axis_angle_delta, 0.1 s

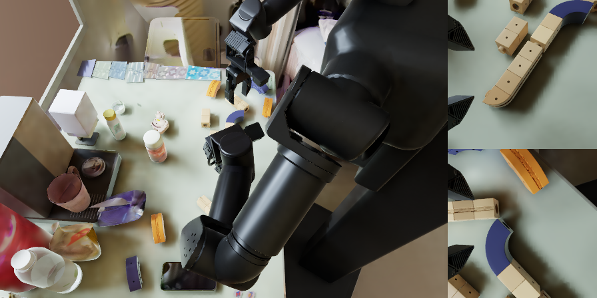R 372 -172 83, -1 1 -100, 30 95 0, 60. L 295 114 93, 30 -20 -93, -80 48 -36, 61. Camera -10 539 986, 28 -45 -85, -85 -53 0

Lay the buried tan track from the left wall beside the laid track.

right position: 1.7 -2.6 -0.8; rotation: -0.09 -0.06 0.99 4.0; gripper: 6.2
left position: -2.9 4.4 -0.4; rotation: 0.42 -0.29 -0.86 20.3; gripper: 6.2
